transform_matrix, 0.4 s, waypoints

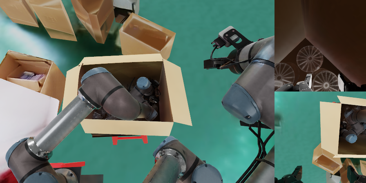R 367 -350 775, 47 0 -89, -1 100 0, 87. L 538 -192 53, 4 -28 -96, -76 -64 15, 55. Camera 38 -48 1312, 41 -2 -91, -5 -100 0
right matrix: -0.885 -0.012 0.465 0.367 -0.011 1.000 0.003 -0.350 -0.465 -0.002 -0.885 0.775; gripper: 0.087
left matrix: 0.652 -0.757 0.043 0.538 -0.720 -0.636 -0.279 -0.192 0.239 0.151 -0.959 0.053; gripper: 0.055

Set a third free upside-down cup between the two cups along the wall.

left matrix: 0.654 -0.755 0.044 0.537 -0.718 -0.639 -0.277 -0.191 0.237 0.150 -0.960 0.050; gripper: 0.014
